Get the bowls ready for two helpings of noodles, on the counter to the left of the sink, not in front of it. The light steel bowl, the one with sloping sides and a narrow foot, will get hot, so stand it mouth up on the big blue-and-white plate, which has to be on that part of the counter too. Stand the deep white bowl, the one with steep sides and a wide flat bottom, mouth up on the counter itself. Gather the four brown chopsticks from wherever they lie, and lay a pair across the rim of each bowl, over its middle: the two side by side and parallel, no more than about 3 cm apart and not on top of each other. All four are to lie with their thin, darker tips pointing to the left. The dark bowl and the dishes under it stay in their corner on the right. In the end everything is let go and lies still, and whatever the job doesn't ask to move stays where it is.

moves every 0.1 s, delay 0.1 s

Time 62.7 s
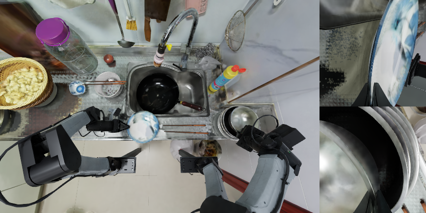C576 R602649255518592534454538420005 L456670264582557501557418499005

L499501500499500501495
hold
L499501499
R500497499501501499496 L499501499
R500494499502500498496 L499501499
R500485499504500495496 L499498498
R501475500507500491496 L500494497500500502495
R501468500510500489496 L500484497505500503495
R501465501510500488496 L500476498509500505495
R500471501508500491496 L500471499513500505496
R500477501507500493496 L502470500515500504496
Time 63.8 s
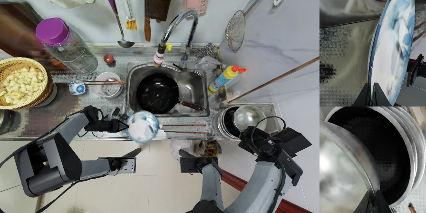C576 R602640255529586541459550424005 L454665264577564504564423494004

R500486501504500496496 L505474499513500501496
R499491500503500498496 L508477499511500497496
R500492501 L510483498507499494496
R500492501502500498496 L511486498505499492496
R500492501502500498496 L512487499504499491496
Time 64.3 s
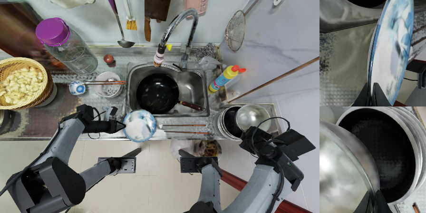C576 R602638255531585543460552425005 L453661265571570509570430486004

R499493500 L512487499504499491496
R499494500 L512487499505499491496
R499495500 L512487499505499491496
R499498501 L511488500505499491496
L510490502504499492496
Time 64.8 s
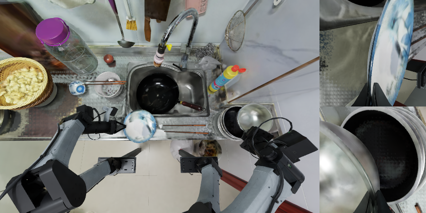C576 R602636255533584544461554426005 L454660264572568509569429486004

L507492503504499493496
L505494503503499495496
L503496502502500497496
L501498501
hold
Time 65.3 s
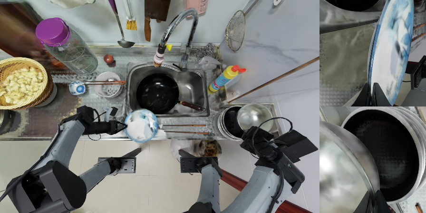C576 R602636255532584544461554426005 L456658264576564512565425484004

hold
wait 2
L495498500
L490496500500499501496
L478488493499502501496
L467480488500506502496
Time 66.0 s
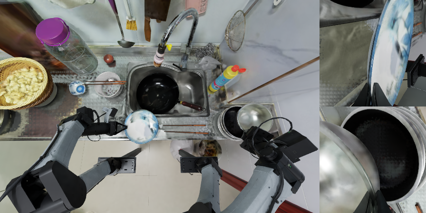C576 R602636255532584544461554426005 L455656261578562510563423489004

L445483503504498504496
L427491518508490508496
L413502522507476509496
L410508517503467508496
L414515505500462504496
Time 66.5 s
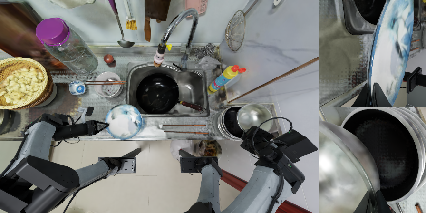C576 R602636255532584544461554426005 L423651266567564538569427503004

L420517498498459500496
L437518494496464495496
L450519494495471491496
L470522495494481487496
L479523497495487487496
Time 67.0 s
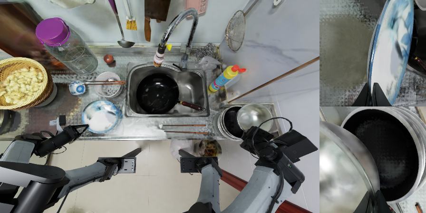C576 R602636255532584544461554426005 L402659264550563559559425530004

L486523500495493489496
L488523502495496490496
L490521503496497491496
L491520502496498492496
L491515502497498495496
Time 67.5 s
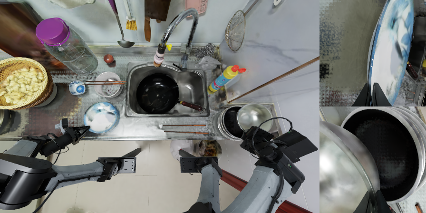C576 R602636255532584544461554426005 L401667264557558557544419538004

L491511502498498497496
L492508501
L492507500
L492507500
L492507500
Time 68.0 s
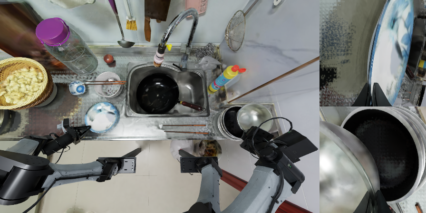C576 R602636255532584544461554426005 L401668264558557558543418538004

L492507500
L494506499
L496505497
L498505496497501501496
L499504496497501501496
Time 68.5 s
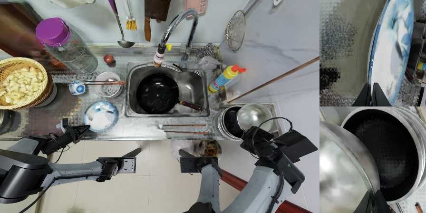C576 R602636255532584544461554426005 L399669265558556560541417538004

L500504496497501501496
L500504496497501501496
L500504496497501501496
L501504496497502500496
L501503496497502500496
L500503497
L500503497
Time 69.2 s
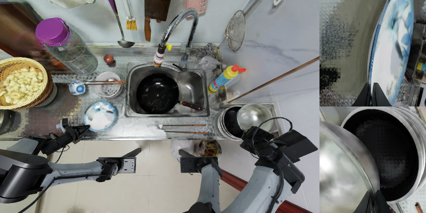C576 R602636255532584544461554426005 L399669265558556559541417539004

L500503497
L500503497
L501503497
L501503497
L501503497
L501503497
R495499499501499501496 L501505497
R489499499501498502496 L501507497498501499496
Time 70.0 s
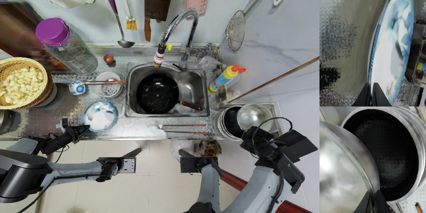C576 R601636255532584544461554425005 L399669265558556559540417539004

R466500494501496510496 L502507497498501499530
R446503491501495518496 L502506497498501499530
R437496494504492518496 L502499501501499498519
R438487500507489515496 L502497504503498499500
R438483502508486514496 L500497502503497499500
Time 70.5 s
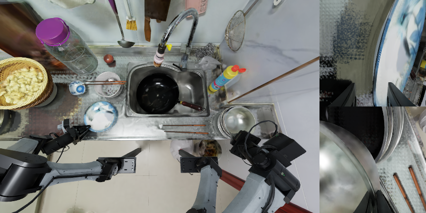C576 R581637251512589545459546421005 L399671263559559555542419542032

R439480503508483514496 L499496501503496499500
R439477505507479514496 L495496495502494500500
R438478505506476515496 L492495489501492500500
R436479504504472515496 L491492481497493502500
R435479502502469516496 L492488475493495505500
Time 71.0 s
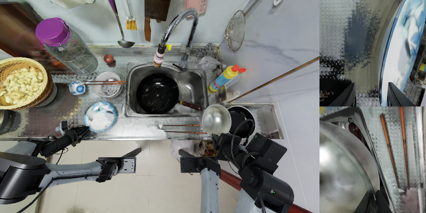C576 R555630251481585550481546413005 L396671260556560558539420545032

R434480504500466514496 L493479473488501512500
R434482506499464512496 L494469474486505517500
R431488511499462507496 L493455481485509525500
R428492514501462503496 L489446487486512532500
R424501515502463499496 L490440491486513535500
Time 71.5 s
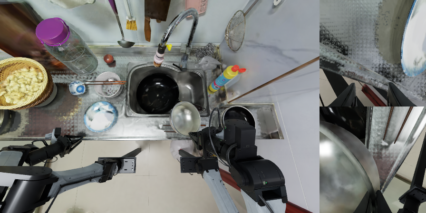C576 R526624254449581530526547416005 L390662246539586533563449559032

R423509515503465495496 L493440494486513535500
R425515516505470492496 L496440497489511535500
R427519517507474491496 L499441499492510534500
R428518518509478491496 L505447503497509529500
R428518520511480491496 L509453506501508524500
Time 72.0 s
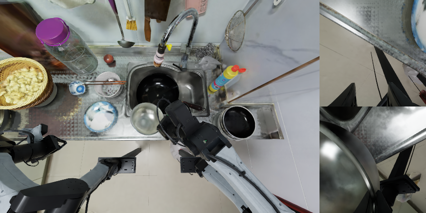C576 R492631260447585506565545438005 L385639241492599509586503551032

R429520522511483491496 L512467509504506515500
R430521523512485492496 L514477511506506508500
R430522524512487492496 L514487512507505502500
R430522524513488492496 L514492514508504499500
R428522524513489493496 L514493515509504498500
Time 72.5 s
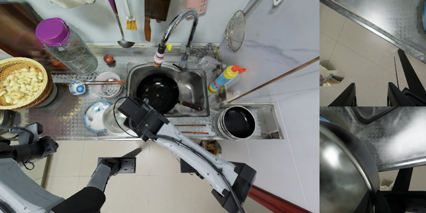C576 R461640266455589504581543460005 L385632239476597505586519548032

R428523524512491493496 L515493516509504497500
R434523522511493495496 L515494516510505497500
R438523522510494497496 L514494516510505497500
R454523518508496497496 L512495515510504497500
R466524516506497498496 L511497514508504496500
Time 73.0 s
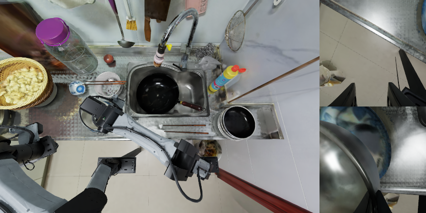C576 R433648273458590509586543474005 L387630240475597507586519547032

R484527511503499496496 L508499512507503496500
R494530508501499495496 L505500509505502497500
R500529506500499494496 L503500506504501498500
R500528505500499494496 L502500503
R500522505501500496496
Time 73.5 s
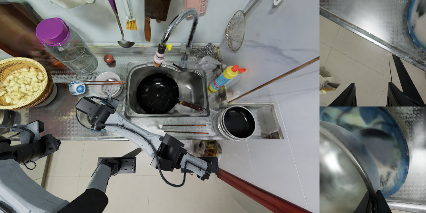C576 R429656275461592508588539475005 L389630243479597513588513546032

R499518505501500497496
R500514505502500497496
R500513505
R500513505
R499513504
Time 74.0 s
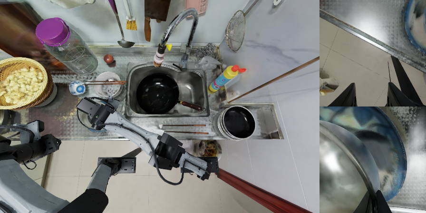C576 R429658275463592508589538475005 L389630243479597514588513546032

R499512504
R499512504
R499510504
R499504503
R499499502
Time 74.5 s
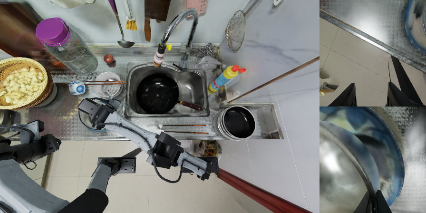C576 R429661275465593509590536475005 L389630243479597514588513546032

hold
hold
hold
R499501501
R499504500499500500496
R500504500499500499538
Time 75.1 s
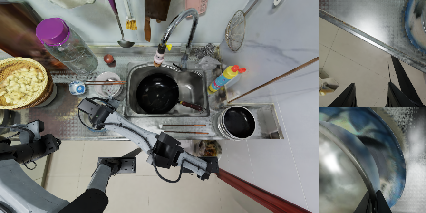C576 R429661276465593510590537476005 L389630243479597514588513546032

R501504500499500499538
R502503499499500499524
R503505498
R503505498
R503506498
R503505498
R503505498
R504501498
R504497498499500500500
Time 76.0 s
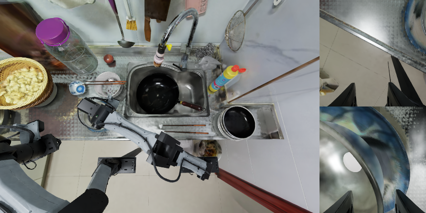C576 R429661276464593510590537476042 L389630243479597514588513546032

R505484499501500503500
R506471499502500505500
R512453499504500508500
R515432501507500512500
R531428500508500512500 L507502500499502499500
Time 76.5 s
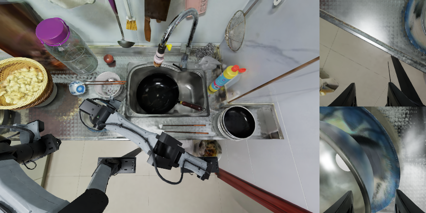C576 R431657275463592511589539477042 L389630243479597514588513546032

R546436498507500509500 L515504499499503498500
R566453497506502503540 L533508500498508497500
R576465498505503501540 L548512501498513496500
R582471496505504500535 L560514504498521497500
R582471496505504500518 L566516506499527498500
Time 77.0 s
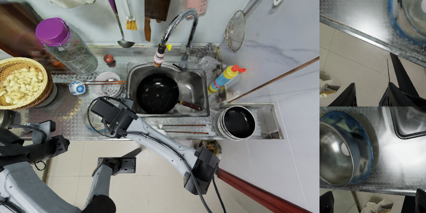C576 R455641271460590516587543477090 L402632244482597515594513533032

R581471496506505500509 L568517508499534498500
R581473494506506499500 L566517509499537498500
R582476493505507498500 L563516510499541498500
R581478493505508498500 L562516510499543499500
R580479493505510498500 L563515510499544499500
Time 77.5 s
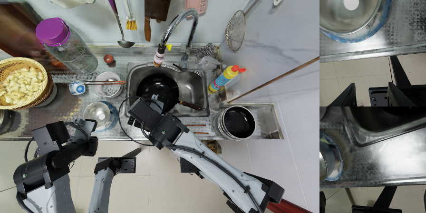C576 R491629268464590524585542470097 L434636248495596526593514466032

R579480492506511498500 L563515511499545499500
R577480493506514498500 L566515511500543499500
R576481493506516498500 L568517508498542499500
R575482494506519498500 L570519504496538500500
R574483494506520498500 L571521502495535502500
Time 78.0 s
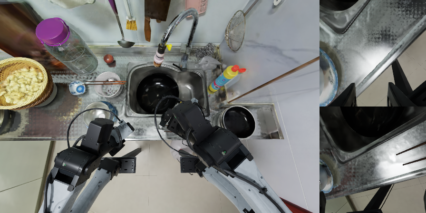C576 R519620265472589535579543455097 L461640253513595527557515419032

R573483495506524497500 L571522499494530503500
R572482495506526497500 L570521498494526504500
R571478496507529496500 L569517500495521503500
R572473498509531496500 L571511503497518502500
R573470498510532495500 L571511504497515502500
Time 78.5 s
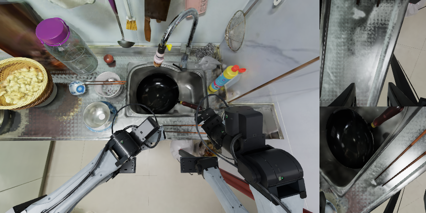C576 R550614264492588547556543429097 L490650252515598513519510402032

R574471496508533494500 L570513504497513503500
R573473493506533493500 L569514504497510503500
R572474492504532493500 L570514504497509503500
R565479492502528494500 L572514505498507503500
R558483492500524496500 L573515505498506503500
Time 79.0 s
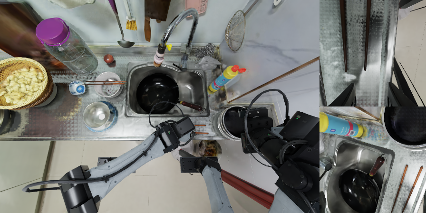C576 R581603262523584550519546413097 L519656254512599507501507400032

R540486493501516497500 L567514504499505502500
R527488493501511497500 L561514505499504500500
R513491494502505497500 L546510504
R506491495502503497500 L534508502500501499500
R502493495502502497500 L519506500
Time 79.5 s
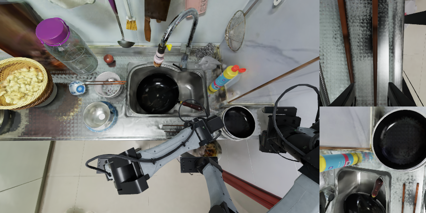C576 R593602262531584544506544411097 L543659257513599506495507400032

R502493496502502498500 L510506498
R501494496502501498500 L505506497
R501494496502501498500 L504507497
R501494496 L504507497
R500495497 L504507496
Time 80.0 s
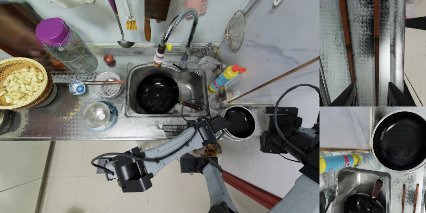C576 R593601261532584544506545411098 L544660257513599506495507400032

R499495497 L503506496
R500498498 L502503498
L501501500
hold
hold
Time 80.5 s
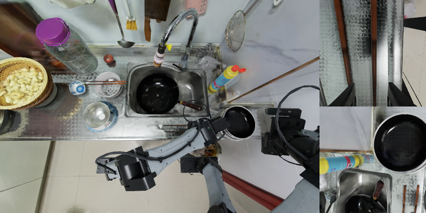C576 R593600261533583545506546411098 L545661256512599505495506400032

hold
L499503500
L499506500499500502500
L499515500498500503489
L500522500498500505489
L499527499498500506494
L499528500498500506500
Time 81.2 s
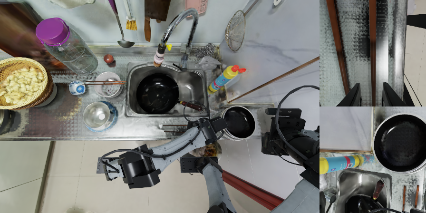C576 R593600260533583545506546411098 L544668256506600503495503400022

L500524499498500505500
L501520500498500504500
L502513500
L503509501
L503506500
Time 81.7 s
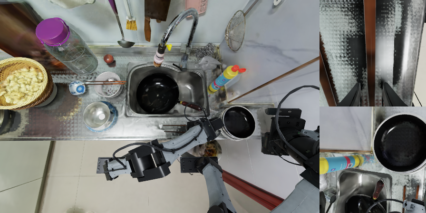C576 R593600260533583545506546411098 L544675256501600501495501400022

L502505500
L501506500500501500491
L500508500500501500491
L500508500500501500482
L499508500500500501486
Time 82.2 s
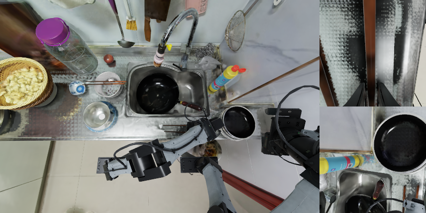C576 R593600260533583545506546411098 L545675256502600501495501400006

L498508499500500501494
L498508499500500501494
L497508499500501501494
L497504499
L497501499
L497490499501501498494
L497480499502501496494
L497470499503501494494
L498460500503501493494
L501457501504501491494
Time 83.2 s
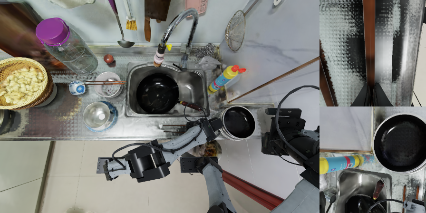C576 R593600260533583545506546411098 L544673255503600501495501400006

L501461501504501492494
L499471500502501495494
L498480499501501497494
L497483499501501497494
L498483499501501497494
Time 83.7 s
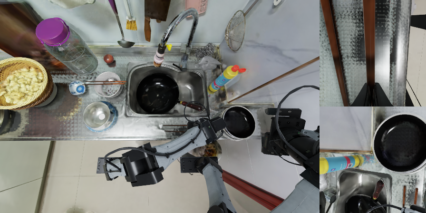C576 R593600260533583545506546411098 L545667256508600503495504400006

L497483499
L497484499
L498485500501500497494
L498489500
L498496500
L498501500
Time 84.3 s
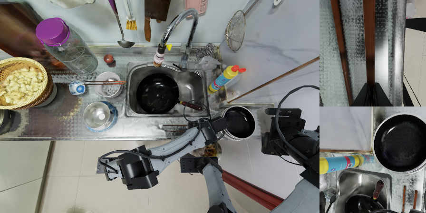C576 R593600261533583545506546411098 L545663256512599505495505400006

L498503500
L499502500
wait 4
L494499502501501501495
L488497503501502501494
L472489505502510501495
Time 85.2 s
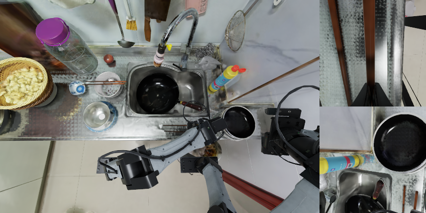C576 R593600261533583545506546411098 L543664255509600504494504400006

L460480509503517500495
L444472515504518499495
L435469517504517499495
L430471518504515500495
L430474518504514500495
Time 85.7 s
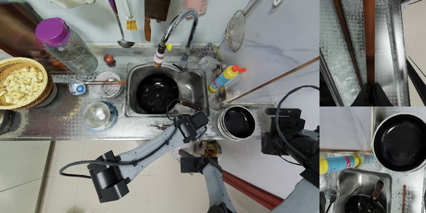C576 R593600261533583545506546411098 L519654259509599505478507403006

L428482517504512501495
L427487517504510501495
L425492516503508502495
L425495515503506503495
L425498515502503503494
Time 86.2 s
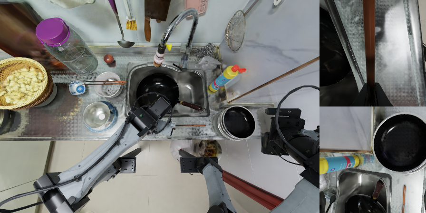C576 R593600261533583545506546411098 L486648267508599510474512404006

L425499515502501504495
L425499516502499504495
L425498515502498504495
L424498515501498504495
L423499515501498504495
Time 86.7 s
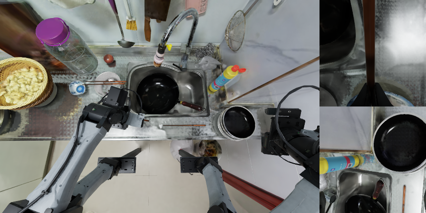C576 R593600261533583545506546411098 L449646276502599514487514402006

L424499515500497504495
L425498516499496504495
L435501518498496502495
L443504518497497501495
L461511515495499499495
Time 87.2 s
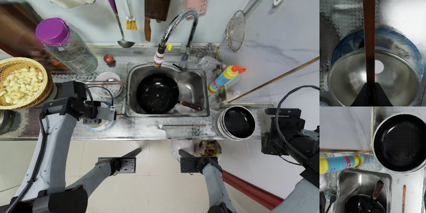C576 R593600261533583545506546411098 L422647279497599511498511401006

L474516513494500498495
L487518510494501497495
L492518509494501497495
L495513509496500498495
L495509510
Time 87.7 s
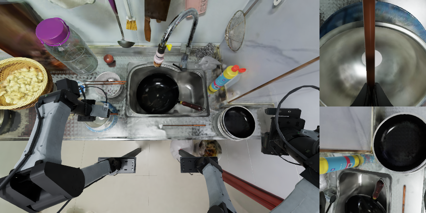C576 R593600261533583545506546411098 L417654280500600500498500400006

L495504510
L495502510
L495502510
L495502510
L497501507
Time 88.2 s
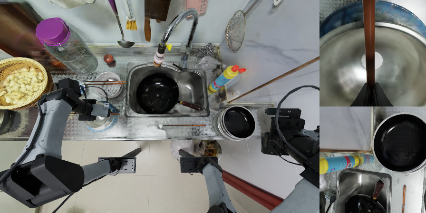C576 R593600261533583545506546411098 L416655281500600500499500400006

L498500505
L499500503
hold
hold
hold
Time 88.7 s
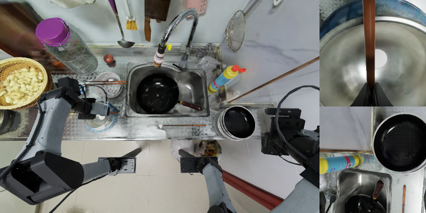C576 R593600261533583545506546411098 L416655282500600500499500400006

hold
L501502500499500499495
L501505500498500498495
L501505500498500498514
L501503500499500499508
L502500500499501499505
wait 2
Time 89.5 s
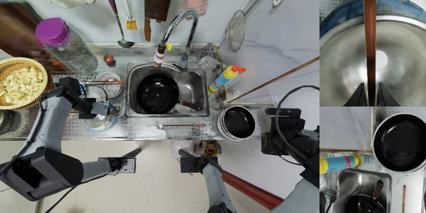C576 R593600261533583545506546411098 L415656283500600499499499400014

L502500498
L502500499
L502487499505500501500
L501473500510500504500
L501471500511500504500
